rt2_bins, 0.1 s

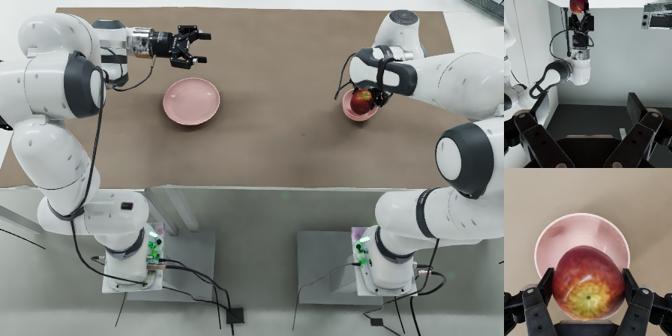R 441 -339 83, 2 0 -100, -74 -67 -1, 72. L 509 160 238, -7 -100 0, 100 -7 0, 86. Camera -253 24 1045, 42 0 -91, 2 -100 0

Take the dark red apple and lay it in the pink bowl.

0 128 128 126 128 128 128 162 128 128 128 128 128 128 0
